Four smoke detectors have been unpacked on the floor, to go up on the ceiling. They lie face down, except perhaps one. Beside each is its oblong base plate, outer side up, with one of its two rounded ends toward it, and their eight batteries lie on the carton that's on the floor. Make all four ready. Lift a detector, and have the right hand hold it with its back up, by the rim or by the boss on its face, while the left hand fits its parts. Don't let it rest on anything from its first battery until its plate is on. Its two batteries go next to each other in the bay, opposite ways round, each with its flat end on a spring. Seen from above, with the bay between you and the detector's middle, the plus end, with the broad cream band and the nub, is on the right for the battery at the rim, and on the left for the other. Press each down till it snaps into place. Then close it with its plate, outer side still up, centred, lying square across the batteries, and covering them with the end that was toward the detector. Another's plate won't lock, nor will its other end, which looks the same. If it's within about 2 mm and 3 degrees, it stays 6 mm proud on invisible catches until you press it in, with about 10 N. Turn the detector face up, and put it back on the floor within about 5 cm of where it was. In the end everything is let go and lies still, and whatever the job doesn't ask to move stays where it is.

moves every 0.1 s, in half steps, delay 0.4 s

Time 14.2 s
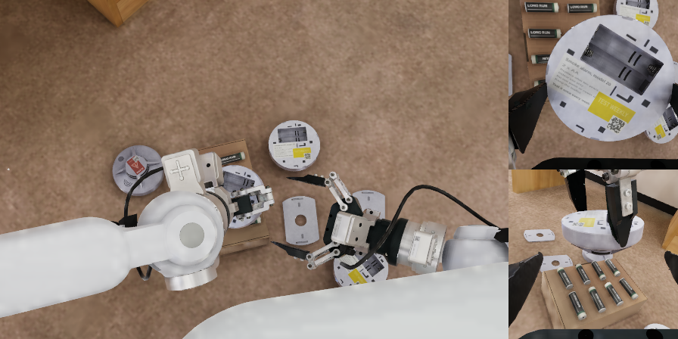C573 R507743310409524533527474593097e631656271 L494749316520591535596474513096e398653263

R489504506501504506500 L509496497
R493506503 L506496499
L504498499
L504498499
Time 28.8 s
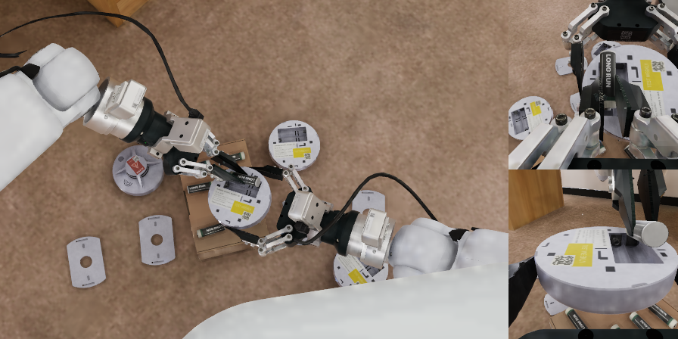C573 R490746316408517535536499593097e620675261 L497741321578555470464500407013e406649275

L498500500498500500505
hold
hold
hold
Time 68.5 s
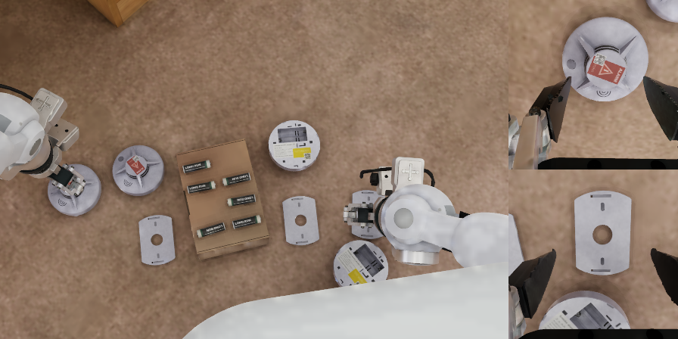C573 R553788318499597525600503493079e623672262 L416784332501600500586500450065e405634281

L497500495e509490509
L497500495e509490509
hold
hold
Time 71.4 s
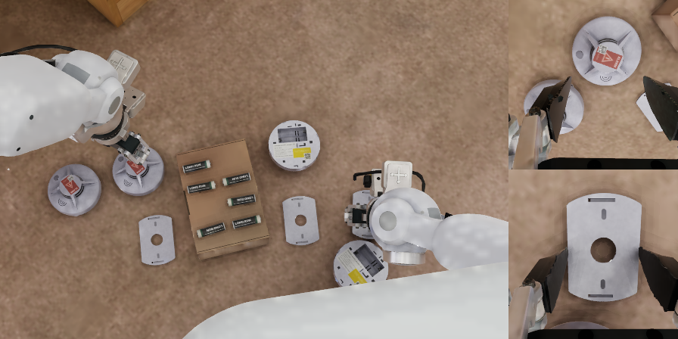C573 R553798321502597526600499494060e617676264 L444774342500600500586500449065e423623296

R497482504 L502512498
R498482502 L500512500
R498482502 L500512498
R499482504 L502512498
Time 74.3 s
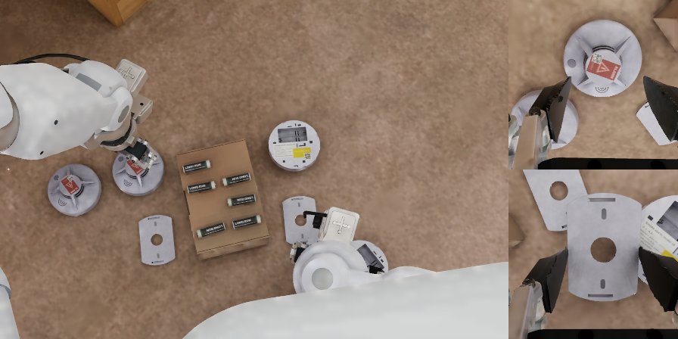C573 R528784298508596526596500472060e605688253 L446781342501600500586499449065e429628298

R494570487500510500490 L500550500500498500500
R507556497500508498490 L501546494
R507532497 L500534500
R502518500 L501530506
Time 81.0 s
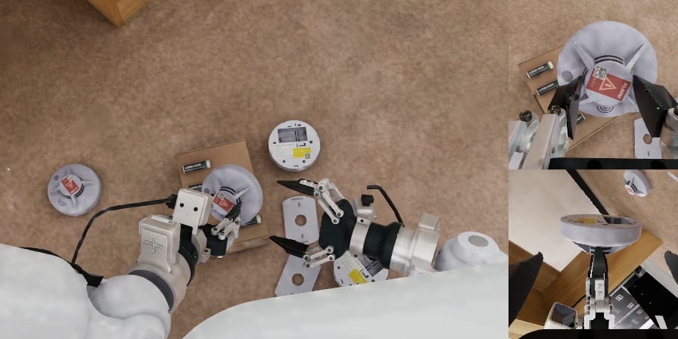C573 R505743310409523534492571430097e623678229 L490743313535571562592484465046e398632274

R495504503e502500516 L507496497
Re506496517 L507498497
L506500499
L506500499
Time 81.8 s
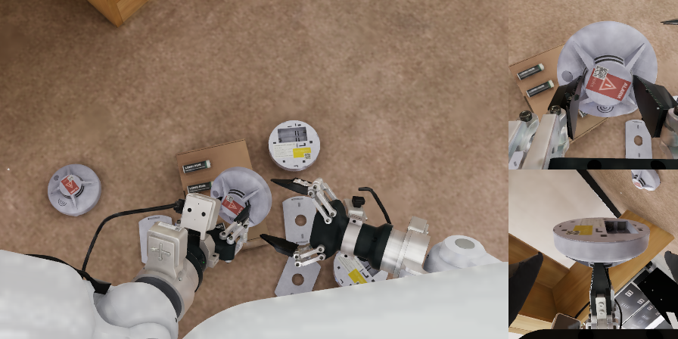C573 R502743311408518535486570430097e621679231 L493742312537569562592483465046e397635273

hold
hold
R485500506
R470502514502500500500
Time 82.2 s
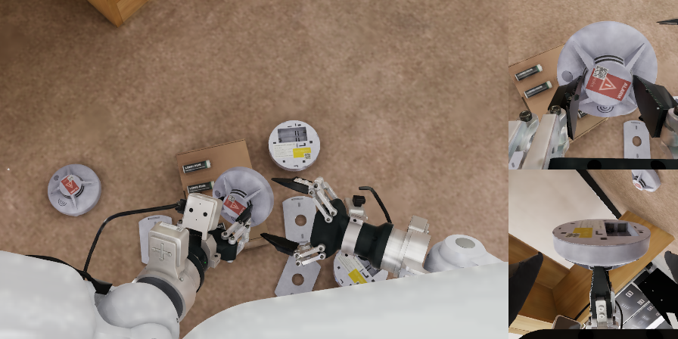C573 R502744312408518536486570430097e621679232 L494742312537569562592483465046e397635273

R463502515
R468506511
R474504508e491508521
R485502504e499500520
R490502502
R489504504
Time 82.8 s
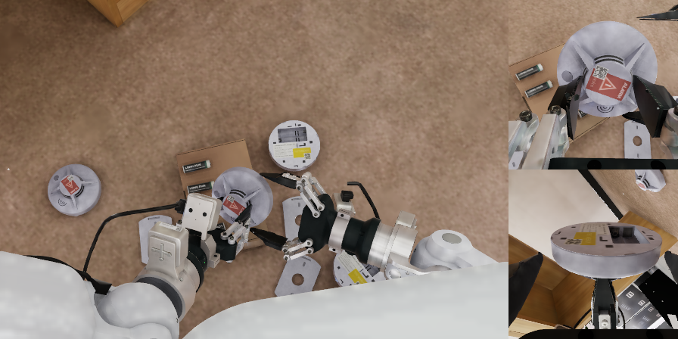C573 R497744314408517536486570430097e618682233 L494742312537569562592483465046e397636273

R485502506
R485502506
R485502506
R487502504
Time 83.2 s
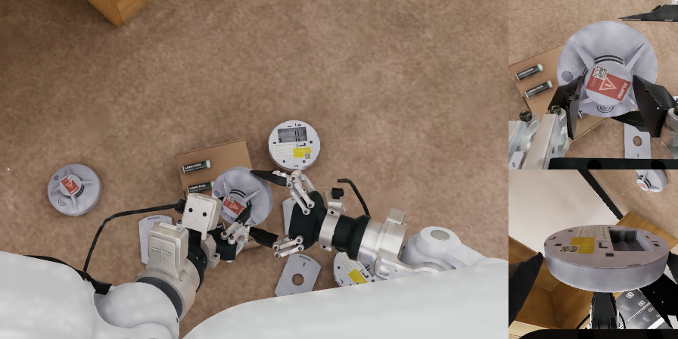C573 R494745315408517536486570430097e617683236 L494742312537569562592483465046e397636272

R494500501502500500460e502498512
R498500500502500500460e504496511
R498498500500498500460
R500498500500500500460
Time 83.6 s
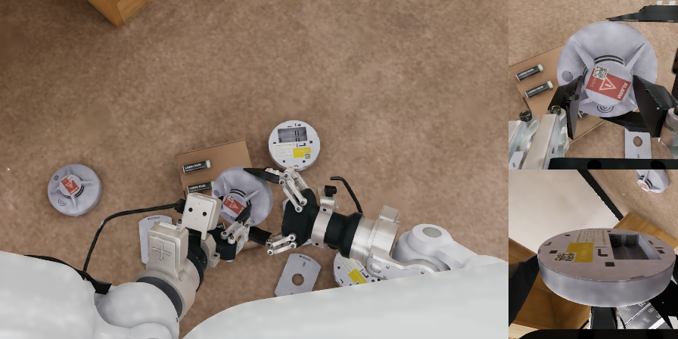C573 R492745316408517536486570430098e615685237 L494742312537569563592483465046e397636272

R500498500500500498460
hold
hold
hold
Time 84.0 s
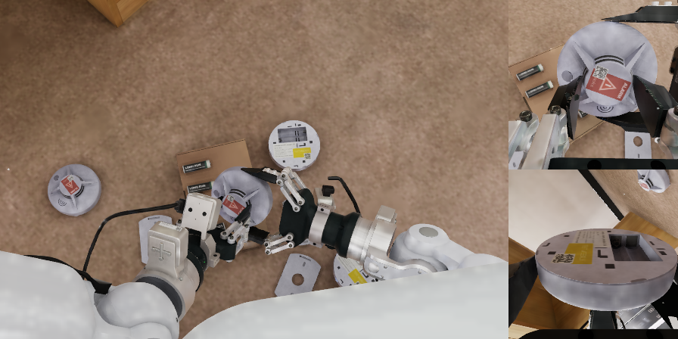C573 R491745316408517536486570430097e615684238 L494742312537569562592483465046e397636272

hold
L500500498500500500520
L500500498500500500520
L500500500500500500518
L498500502500500500506
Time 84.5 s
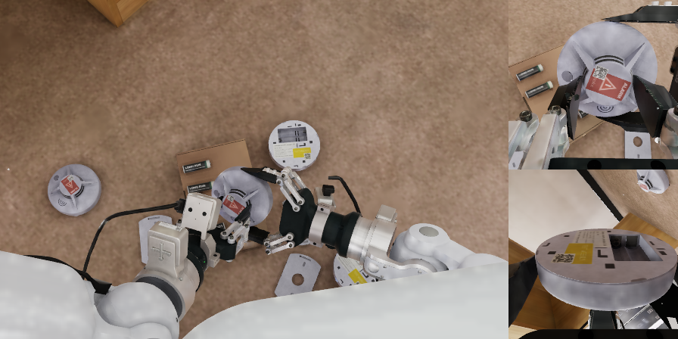C573 R491745316408518536486571430097e615684238 L494742312537569563592483465046e397636272

hold
L496500501
L496500501
hold
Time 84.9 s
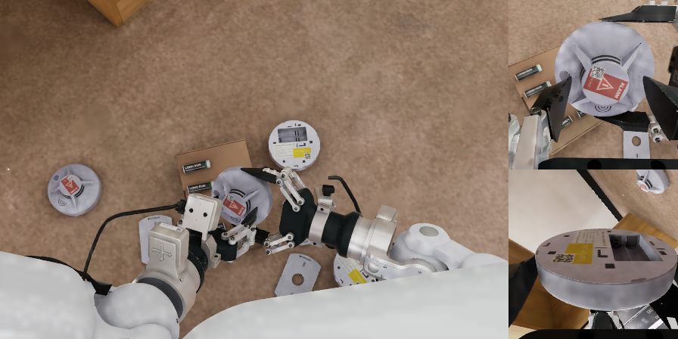C573 R491745316408518536486571430097e615684238 L494742312537569562592483464064e397636272

hold
L490484486
L480466469
L480458459
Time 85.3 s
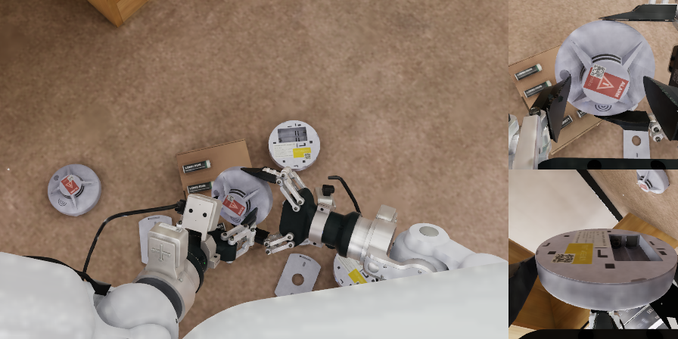C573 R491745316408518536486571430097e615684238 L494742312537569562592483464065e396635272

L484456457
R500500500543492484490 L492444474e466476457
R500500500584484468490 L501432490e468472457
R500502500592482463490 L508420501
R501502504592482463490 L506420499
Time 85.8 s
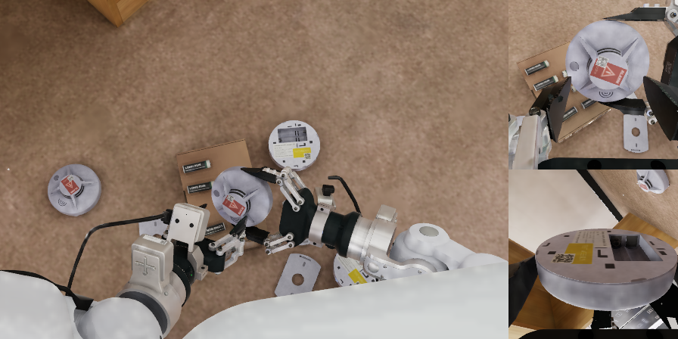C573 R491745316408518536486571430097e615684238 L490736307537569563592483465065e393632268

R502502502552490479490 L506452499
R502502502554490480490 L506482501
R500504500584484466490
R502502502593480461490
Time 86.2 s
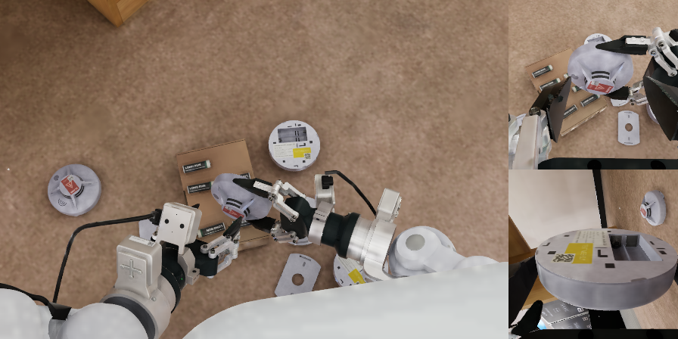C573 R491745316408517536511598481097e616684240 L488722304536569562592483465065e386625260

R502498502594480464490
R499496504596482464490e504496513
R498500502594482464490e503496509
R500498502592482463490
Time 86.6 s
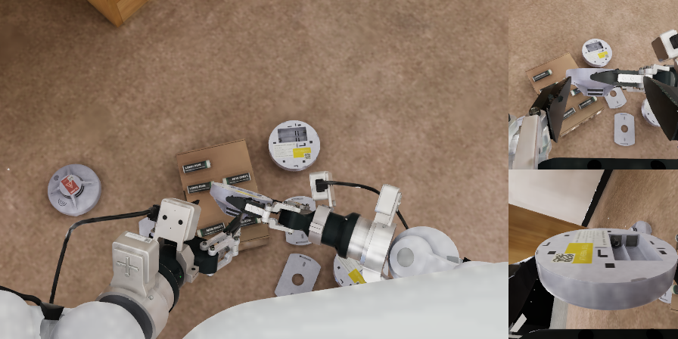C573 R491746316408518536531589534097e617682243 L489718304537569562592483465065e385622258

R499498504594482464490
R508494501553490482490 L488526502499514508466
R515494496510498498490 L475554504498528516466
R512498498 L468544509498516512476
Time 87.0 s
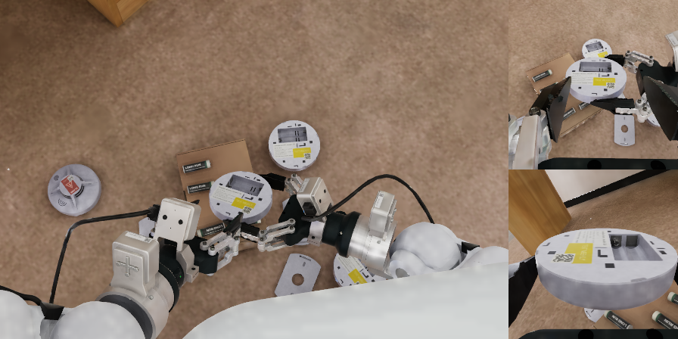C573 R491746316408518536540541582097e618681246 L489718304537569562592483465065e385622258

R510498498 L472544510499516510493e494496487
R513496496e506498485 L473558506496526512500e495498491
R512498498e504498484 L470548512499516510500
R514498498 L470548512501518510500
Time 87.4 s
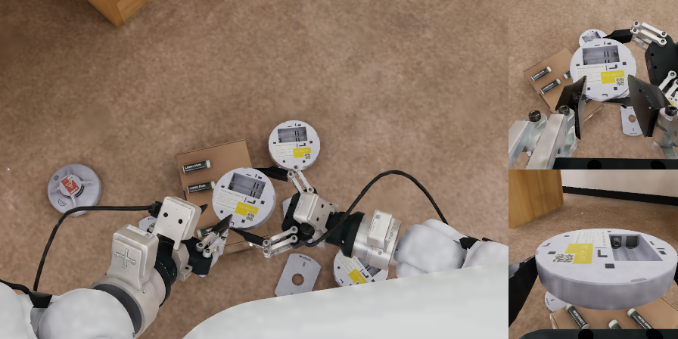C573 R493745315408518535536499593097e620679248 L487724304540572557588487454035e384619257

R517496496 L473562504498530512500
R512498498 L471550508499520510500
R513498496 L470550510499520508500
R515496496 L475562504499530510500
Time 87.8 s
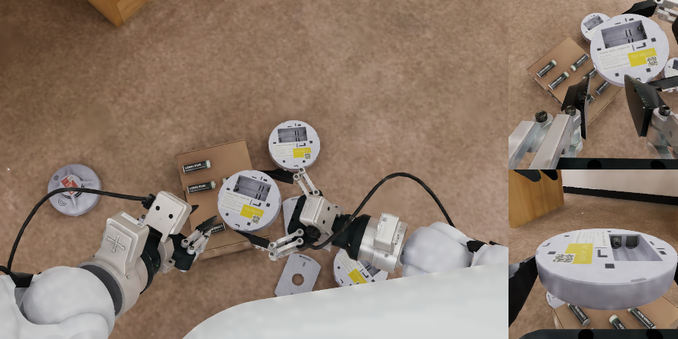C573 R494745314408517535536499593097e621679246 L483732306543575551582492444032e384618256

R512498498 L470550510501520510500e506512511
R512496498 L477552507501520506500e508520511
R515494496 L481564505499528506500
R515498496e505498482 L478554509499522506500
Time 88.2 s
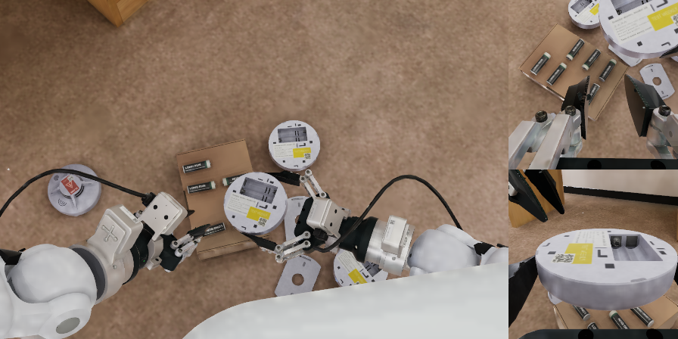C573 R497744313408517535536499593097e623677245 L479744306548578540568495427032e386618260

R513498496498500500490e503500482 L485552508501522504500
R512498498 L492558501501526504500
R512496500 L489556504499522504500
R510498499 L493544505500516502500e514530514
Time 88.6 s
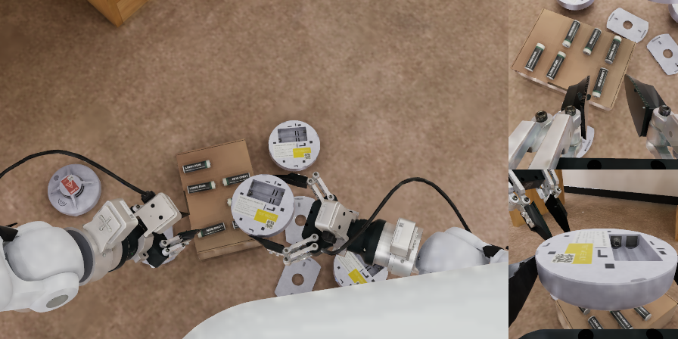C573 R500744312408518535536499593097e625675244 L476754307551581531554498416032e389621265

R508498499 L497538504502512502500e511528508
R506498499 L502530502502508502500
R506498499 L502522502500508500500
R504496501e498504488 L502518500500506500500
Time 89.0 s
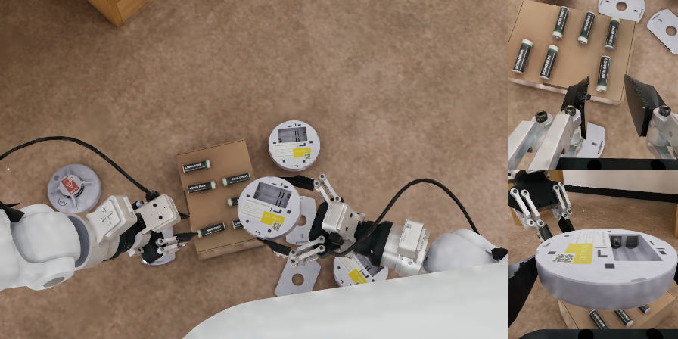C573 R502744311408518535536500593097e626675242 L475764308554581523540499408032e394625271

R504498501e496504485 L500518502500506500500
R504498503 L504516501
L501516504502506500500
R502498500 L502516500502506500500
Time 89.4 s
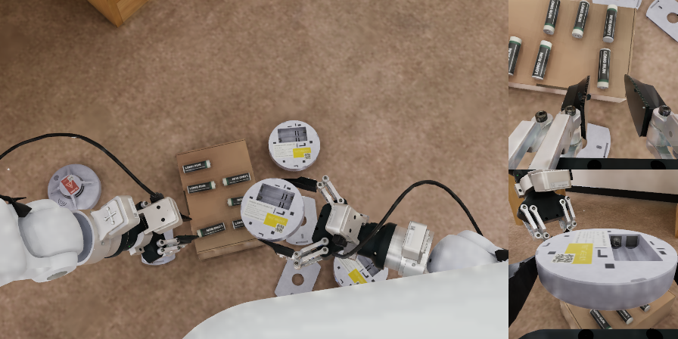C573 R503744311408518535535500594097e627674241 L475770308554582520534500406032e396630273

L500510498
L500504498
hold
hold
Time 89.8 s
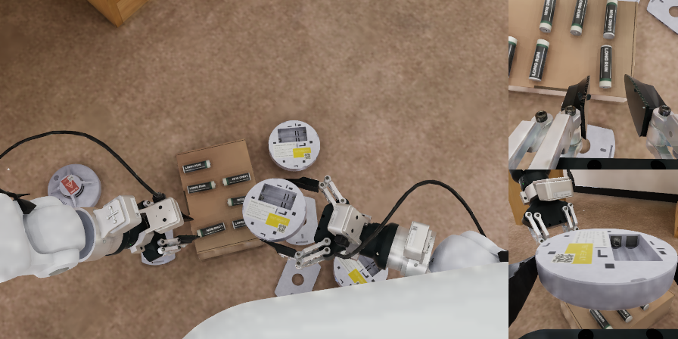C573 R504743311408518535536500593097e626674240 L475773309555582518531500405032e398632275

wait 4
L516526504
L531550509
L531546511
L518532513
L508518511
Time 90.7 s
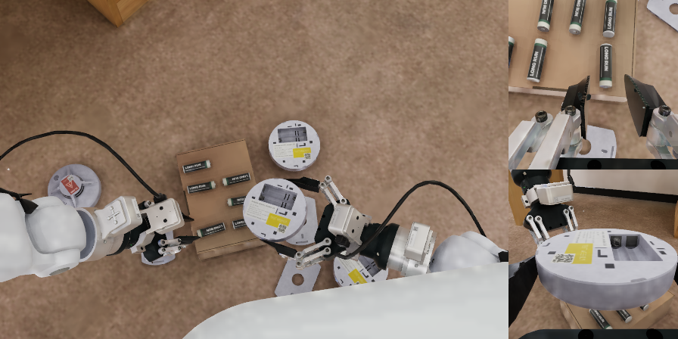C573 R504743311408518535536500593097e626674240 L476775309555582518530501405032e399633276

L505510505
L501504504500500500468
L501502504500500500468
L499500504500500500479
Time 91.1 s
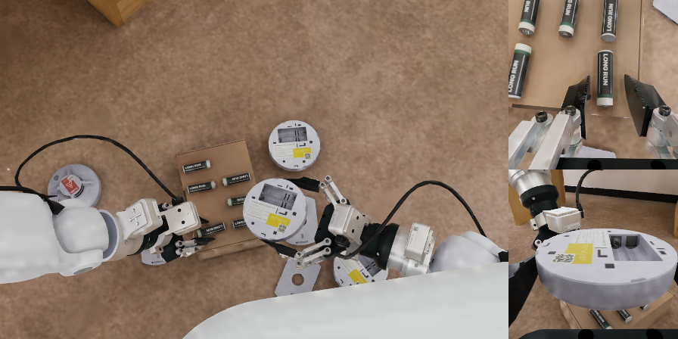C573 R504743311408518535536500593097e626674240 L481783310555582517529500404032e405640279

L500498502500500500488
L500450502500500500488
L500404502500500500488
L502428502e461454476
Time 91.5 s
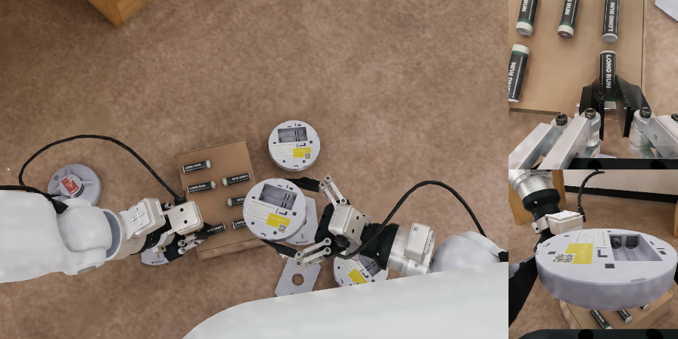C573 R504743311408518535536500593097e626674240 L482784310555582517529500404013e405642279

L505478493e481492481
L501500492
hold
hold
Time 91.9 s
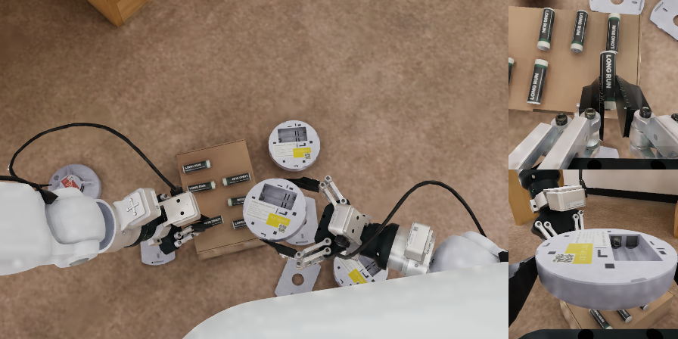C573 R504743311408518535536500593097e626674240 L481773311555582517529501404013e401634278

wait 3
L502470502499512496490
L504440503496526489490
L500450512499518492490
L500456514501518492490
L511442508498528486490
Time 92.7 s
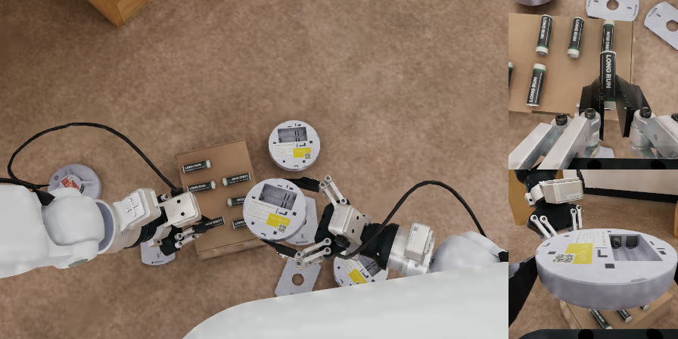C573 R504743311408518535536500593097e626674240 L482772310555582517529500404013e399633276

L505454521499518492490
L510456526501518490490e500494500
Re494506487 L520444517498526484490e504500503
Re494508487 L510456526502516488490
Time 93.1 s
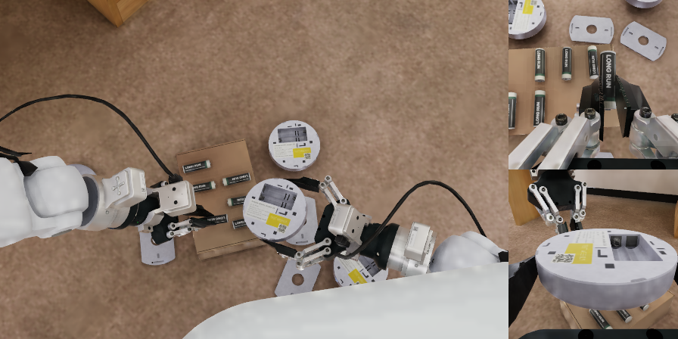C573 R504743311408518535536500593097e626674240 L484759310564577503510495401013e398626277

L510458526502516488490
L521444519498524484490
L514458526502518488490
R480504509 L514462526504514488490
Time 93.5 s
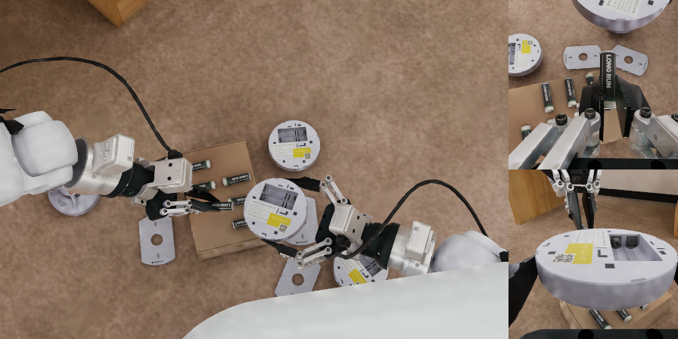C573 R504743311408518535536499593097e626675239 L486749313571570492494495400013e399624278

R463506517 L516460516500516486490e509522505
R459504518 L519460521502516486490e509528505
R474504512e476522496 L511476518501510490490
R478506509e477520494 L512502512501506492490
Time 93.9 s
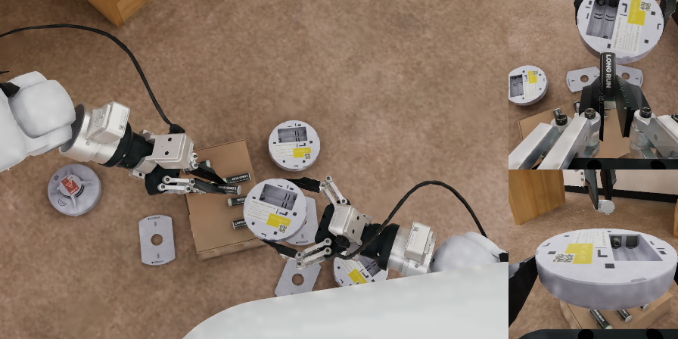C573 R504744311408518535536500593097e625675238 L490739317575563482480496402013e402624280

R480508511 L513518506501506494490
R481508507 L512520504499506496490
R484504510 L509514507501504496490e507540495
R487504506 L507512507501502496490e501540490
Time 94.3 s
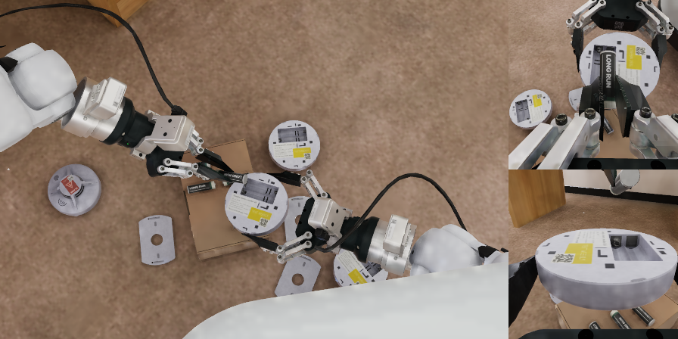C573 R497744313408518535535500594097e621680239 L492733319578557475470499405013e403628281

R487504506 L507510505501502494490
R487506506 L507512507
R487506508 L512512504501504496490
R493504505 L506506501e505530493
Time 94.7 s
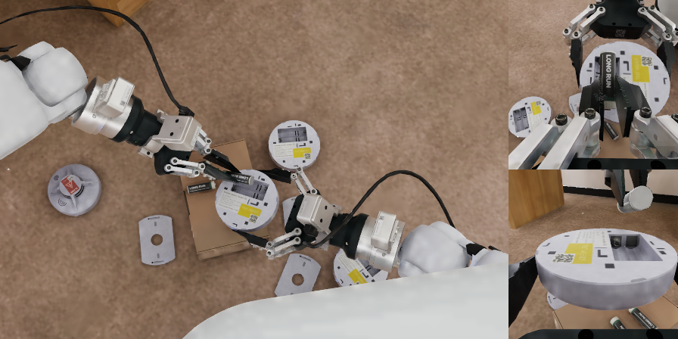C573 R493745315408518535536500593097e618682240 L495736320579554471466499406013e407634283

R498502502 L502504502e498522490
L501500506
hold
hold
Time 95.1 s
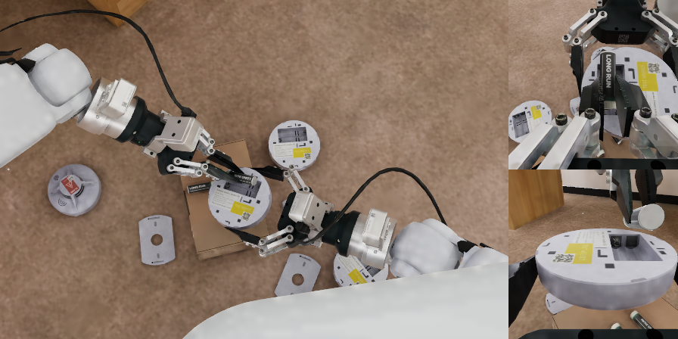C573 R490745316408518535536500593097e616684240 L496738320580552469464501407013e408639283

hold
hold
L502508498
L504516499498500498490
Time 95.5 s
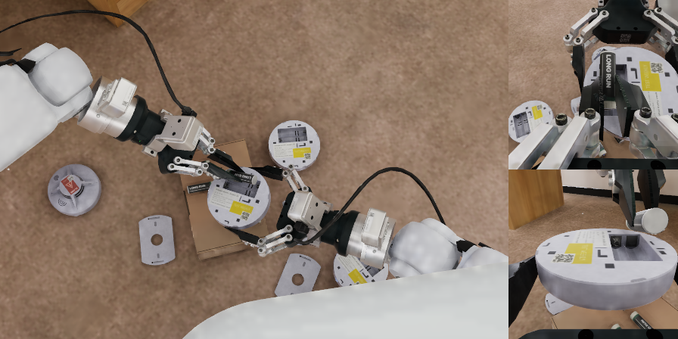C573 R490745316408518535536500593097e616684240 L496739321580552470464501407013e408641281

L502516498
L498514502e501524490
L497506504500500500514e498518490
L497500504500498500508
L495500503500500500505
L497500506
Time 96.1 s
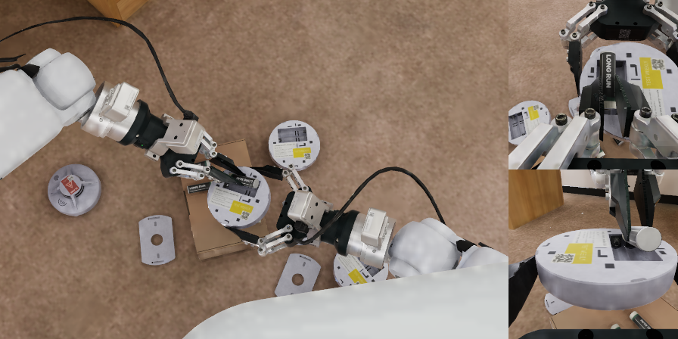C573 R490746316408518535536500593097e615684240 L496741320580551469464500407013e410644282

L499500504
hold
hold
hold
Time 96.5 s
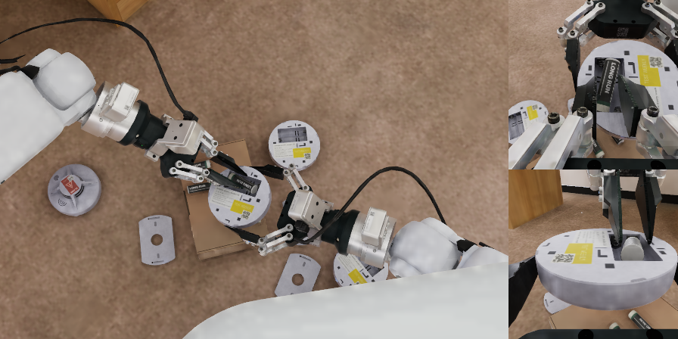C573 R491746316408518535536500593097e615684240 L496742320580550469464500407021e410646281

L502490498506500515500
L507480497510500528500
L509478493512502528488
L508492489512502528488e480456497
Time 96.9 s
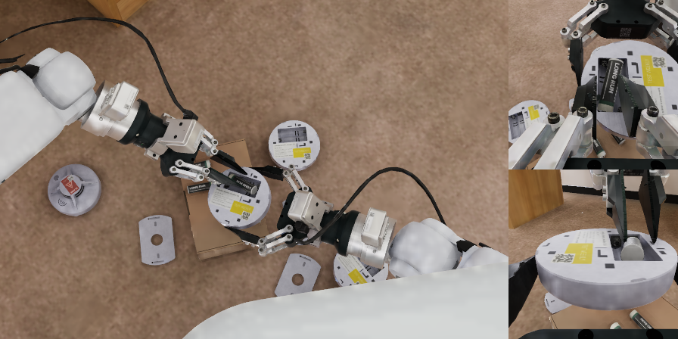C573 R491746316408518535536500593097e615684240 L496742320581550469464500407021e409645281

L504506488506502515492e490486497
L507508491
L500512498
L501510496
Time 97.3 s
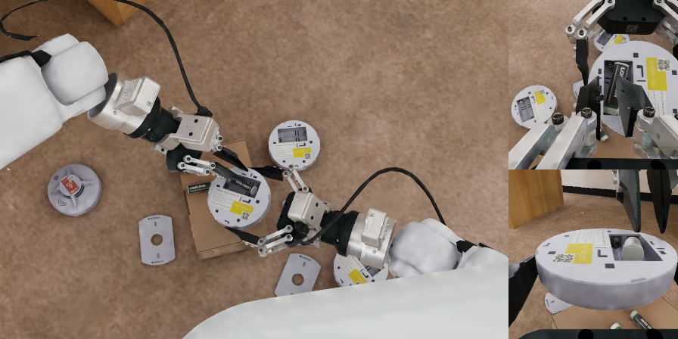C573 R490746316408518535536500593097e615684240 L497740321569567474465500406013e405636281

L501512494
L501514492
L499516492
L499518492
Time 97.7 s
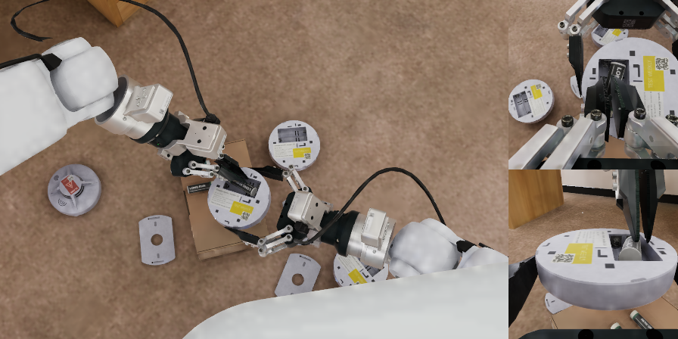C573 R490746316408518535536500593097e615684240 L497741320567570475464501407008e404635281

L497520491
R501498504 L495516491
R499496504 L495512491
R499496504 L493512491
